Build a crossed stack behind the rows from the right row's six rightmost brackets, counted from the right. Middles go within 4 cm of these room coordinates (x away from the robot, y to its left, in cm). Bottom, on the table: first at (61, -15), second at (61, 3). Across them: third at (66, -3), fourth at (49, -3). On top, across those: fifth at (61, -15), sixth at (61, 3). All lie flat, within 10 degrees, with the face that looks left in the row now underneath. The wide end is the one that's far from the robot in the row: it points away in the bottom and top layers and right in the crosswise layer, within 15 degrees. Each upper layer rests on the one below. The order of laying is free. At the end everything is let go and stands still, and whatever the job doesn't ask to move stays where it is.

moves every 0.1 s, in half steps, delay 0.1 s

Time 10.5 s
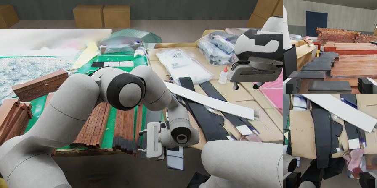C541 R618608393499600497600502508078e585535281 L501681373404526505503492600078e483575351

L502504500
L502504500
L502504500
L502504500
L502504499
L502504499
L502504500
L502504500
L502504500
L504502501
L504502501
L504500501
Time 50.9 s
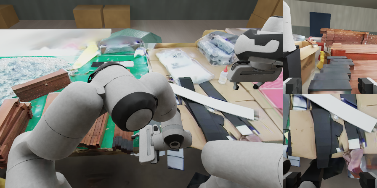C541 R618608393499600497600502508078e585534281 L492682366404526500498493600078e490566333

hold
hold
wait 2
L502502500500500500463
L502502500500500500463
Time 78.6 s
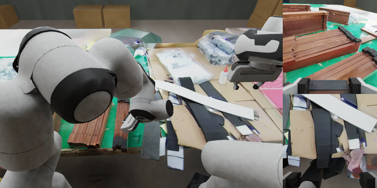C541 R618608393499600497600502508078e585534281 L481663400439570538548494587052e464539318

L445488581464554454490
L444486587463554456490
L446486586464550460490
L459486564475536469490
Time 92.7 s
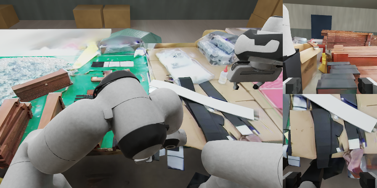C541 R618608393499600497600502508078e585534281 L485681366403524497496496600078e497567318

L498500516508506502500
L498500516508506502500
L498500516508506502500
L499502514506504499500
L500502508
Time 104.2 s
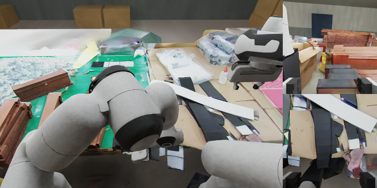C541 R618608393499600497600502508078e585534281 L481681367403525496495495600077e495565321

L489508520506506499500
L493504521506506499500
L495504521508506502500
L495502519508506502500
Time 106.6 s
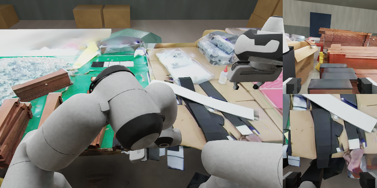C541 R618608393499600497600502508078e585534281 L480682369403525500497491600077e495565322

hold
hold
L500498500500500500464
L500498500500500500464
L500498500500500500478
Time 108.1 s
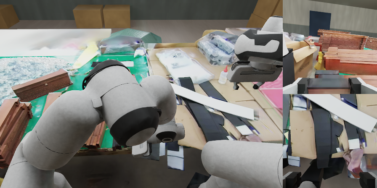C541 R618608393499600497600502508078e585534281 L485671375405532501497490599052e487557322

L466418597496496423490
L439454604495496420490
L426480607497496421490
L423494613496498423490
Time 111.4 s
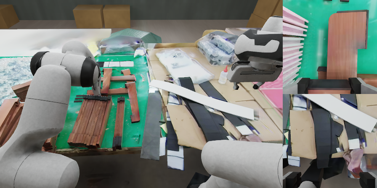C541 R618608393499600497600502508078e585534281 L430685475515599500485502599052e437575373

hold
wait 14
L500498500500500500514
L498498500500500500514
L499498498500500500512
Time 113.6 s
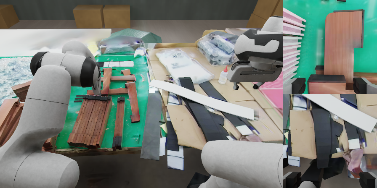C541 R618608393499600497600502508078e585534281 L430685476515599501485501599065e437575373

L499502494
L499488494498500500513
L499472494498500500513
L502436490498500500508
L507404487
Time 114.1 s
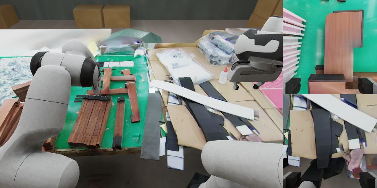C541 R618608393499600497600502508078e585534281 L430683476516599501485501599078e437573372

L542392455498500508500
L573394423499498514500
L613428386496496524500
L637460361497494528500
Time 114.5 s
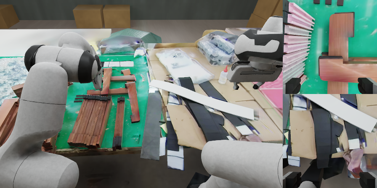C541 R618608393499600497600502508078e585534281 L439669471514599502485501599078e441564365

L644482350501494531500
L640494349503494532500
L633494352503494532500
L628490358503494532500
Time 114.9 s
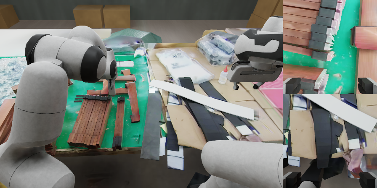C541 R618608393499600497600502508078e585534281 L463668451502600501483499599078e453553352

L622490365503494530500
L620492373505494528500
L600512389506494526500
L582528403506494524500
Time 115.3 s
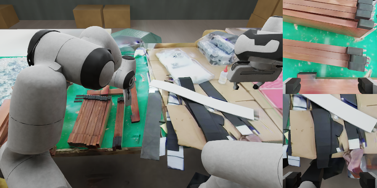C541 R618608393499600497600502508078e585534281 L485668431489599500481498598078e461548342

L553544429507496522500
L531552450507496520500
L511546474508496516500
L500540490509498515500
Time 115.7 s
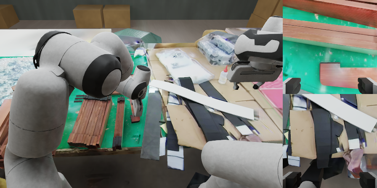C541 R618608393499600497600502508078e585534281 L494675419482598499480497598078e466548338

L495526503507498512500
L494514509508498510500
L495506513508500508500
L497502514508500508500
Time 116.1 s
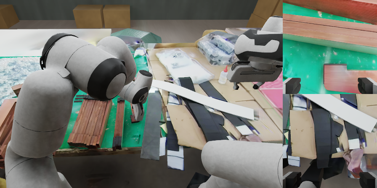C541 R618608393499600497600502508078e585534281 L493678418480598499479496598078e468549338

L497502514508500508500
L497502512506500508500
L500502510507500506500
L500504508
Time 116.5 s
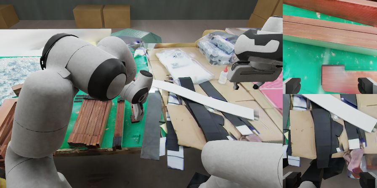C541 R618608393499600497600502508078e585534281 L493678419478598502480494598078e469549338

L501502506
L501502504
hold
hold
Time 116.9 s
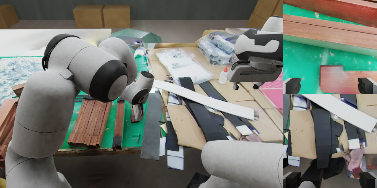C541 R618608393499600497600502508078e585534281 L493678419477597503480492598078e470550338

hold
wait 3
L490514500
L481526502
L472546503
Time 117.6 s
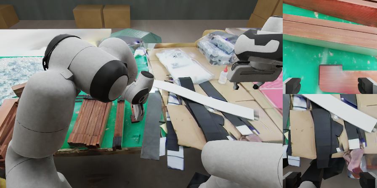C541 R618608393499600497600502508078e585534281 L493679420477597503480492598078e470551338

L464560505498498500500
L467564502
L476562498
L489550495497502495500
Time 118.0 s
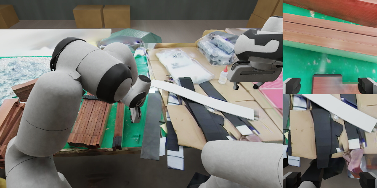C541 R618608393499600497600502508078e585534281 L487687421474597504479491597078e472554341

L498538493498502493500
L503528495496502493500
L505520495496500493500
L505518497496500493500
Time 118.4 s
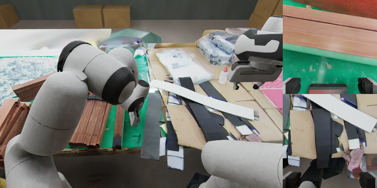C541 R618608393499600497600502508078e585534281 L486692420473596504479491597078e474557344

L506516499496500491500
L508514500498500491500
L509510498498500491500
L509506498496500493500
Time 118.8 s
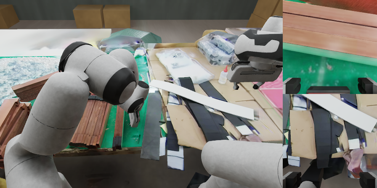C541 R618608393499600497600502508078e585534281 L486693421474596504480490597078e474558344

L509504498496500493500
L509504498496500493500
L507504498496500493500
L505504497496500493500
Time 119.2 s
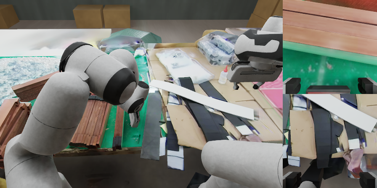C541 R618608393499600497600502508078e585534281 L486694420475597504479491597078e474558345

hold
hold
hold
hold
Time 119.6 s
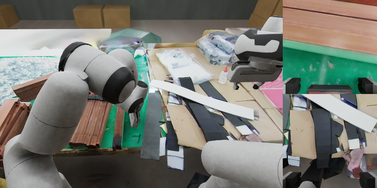C541 R618608393499600497600502508078e585534281 L486694420477597502479493598078e473558345

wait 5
L504498499
L508498500
L508498500
L508498500
L504500499
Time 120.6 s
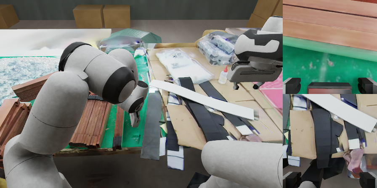C541 R618608393499600497600502508078e585534281 L488694421478597502479493598078e473558345

hold
hold
hold
L502500499500500502463
L502500499500500502463
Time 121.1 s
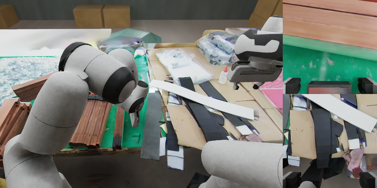C541 R618608393499600497600502508078e585534281 L488694421478597502479493598063e474558345

L500500498500500502478
L500500498500498502489
L498500500500498502489
L498500500500498502489
L500488500
L503476503
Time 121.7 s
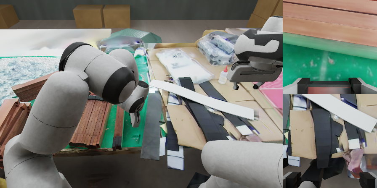C541 R618608393499600497600502508078e585534281 L488694420477597502480493598053e474558345

L506450510
L506424518500500502490
L502392542500500502490
L495368561498502501490
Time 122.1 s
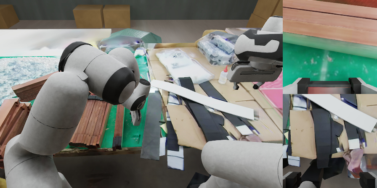C541 R618608393499600497600502508078e585534281 L490689422476597500479494598053e473557344

L479380602497504503490
L462402637495508505490
L449440667494510507490
L440470685494510509490
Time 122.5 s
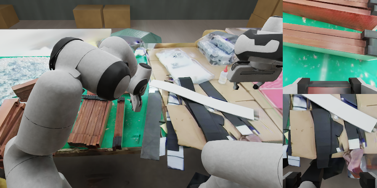C541 R618608393499600497600502508078e585534281 L488672437475597497480498598053e470557346

L440496693493508511490
L448510695493508511490
L459526682494508509490
L465536666494508507490
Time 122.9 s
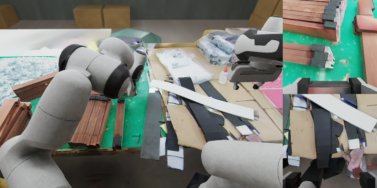C541 R618608393499600497600502508078e585534281 L478670461469595494482501598053e468569359

L473554625497506503490
L477566591
L484558556
L487542534
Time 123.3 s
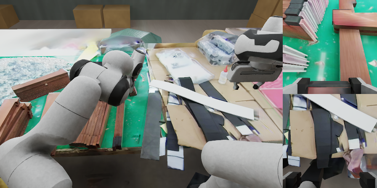C541 R618608393499600497600502508078e585534281 L475681475467594492484503599053e466587369

L490520524
L488506522
L486494521
L485490521
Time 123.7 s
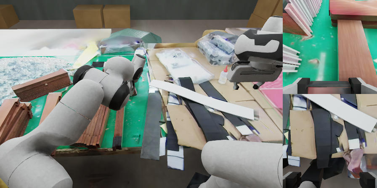C541 R618608393499600497600502508078e585534281 L476685475466594492485503599053e466592371

L485490519
L485490519
L485490519
L485490519
L485490517
L490492514
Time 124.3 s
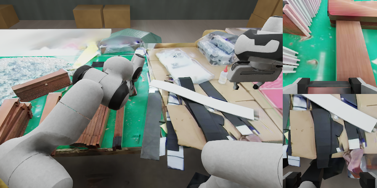C541 R618608393499600497600502508078e585534281 L475685477467594492485503599053e465592372

L496496507
hold
L504500499
L505500497
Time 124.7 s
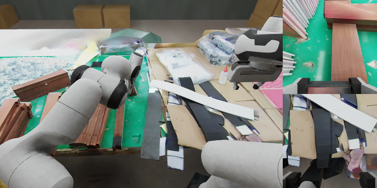C541 R618608393499600497600502508078e585534281 L474684478469595493485502599053e464593372

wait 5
L496500499
L496500499
L494500499
L494500499500500502514
L496500499500500502514
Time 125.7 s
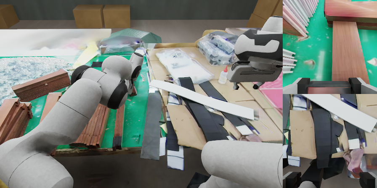C541 R618608393499600497600502508078e585534281 L475684478469595493485502599053e464593372

L496500499500500502512
hold
hold
hold
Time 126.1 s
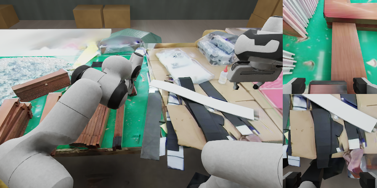C541 R618608393499600497600502508078e585534281 L474684478468595493485502599065e464592372

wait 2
L500486498
L500472498
L502436499
L502400499
L477366492499500494513
L452346486501500488513
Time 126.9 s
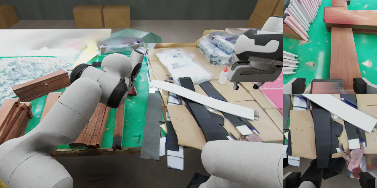C541 R618608393499600497600502508078e585534281 L474675479468594494485501599069e463587370

L399360469503500478508
L358382450503500472500
L336408439503500464500
L332424430504500460500
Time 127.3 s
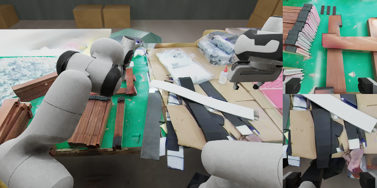C541 R618608393499600497600502508078e585534281 L456655478474597498486499599078e456570365

L356436432504498460500
L381442438506498460500
L415452450507500465500
L439460462508500469500
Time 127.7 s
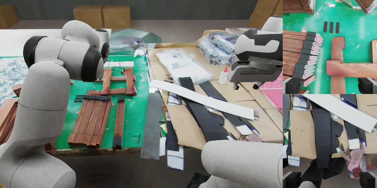C541 R618608393499600497600502508078e585534281 L432646471488599499485500599078e445556359

L465470475506500475500
L483478484505500479500
L500486492504500483500
L511492499503500486500
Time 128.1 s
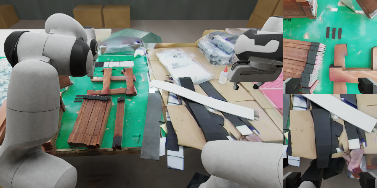C541 R618608393499600497600502508078e585534281 L425643467494600500486499599078e440551355

L514494501505500487500
L516494502505500489500
L514494501505500489500
L512494501503500488500
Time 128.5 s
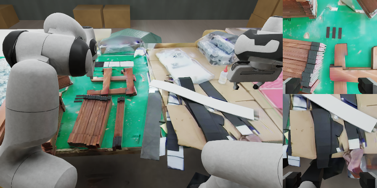C541 R618608393499600497600502508078e585534281 L426643467495600500486499599078e439551355

L508492500502500490500
L502494499502500492500
L500496498
hold
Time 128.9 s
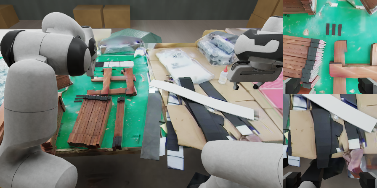C541 R618608393499600497600502508078e585534281 L426642467500600501486499599078e439550354

hold
hold
hold
hold
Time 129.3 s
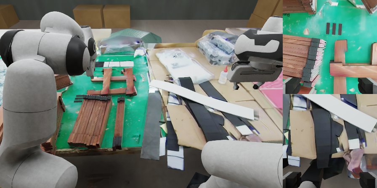C541 R618608393499600497600502508078e585534281 L427642467501600501486499599078e438550354

hold
hold
hold
hold
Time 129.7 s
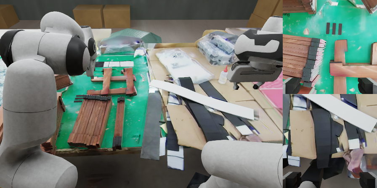C541 R618608393499600497600502508078e585534281 L427642467501600501486499599078e438550354

hold
hold
hold
hold
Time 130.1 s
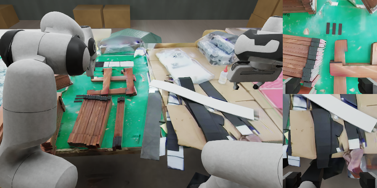C541 R618608393499600497600502508078e585534281 L427642467501600501486499599078e438550354

hold
hold
hold
hold
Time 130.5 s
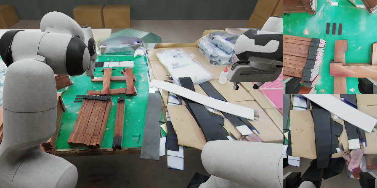C541 R618608393499600497600502508078e585534281 L427642467501600501486499599078e438550354

done
